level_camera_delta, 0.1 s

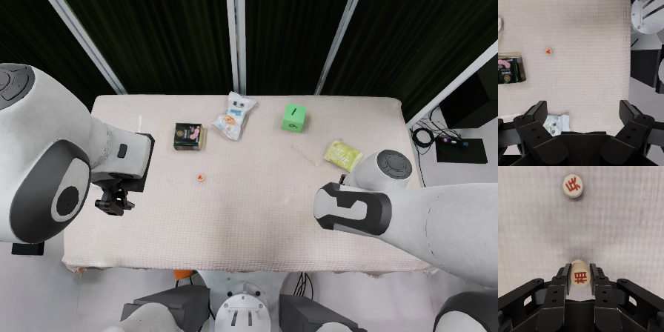R 284 815 186, -1 100 -1, -4 -1 -100, 22. L -237 535 161, 0 100 1, -9 1 -100, 85. Camera 853, 0 94 35, 100 0 0

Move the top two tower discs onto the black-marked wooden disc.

R498501503500501499490
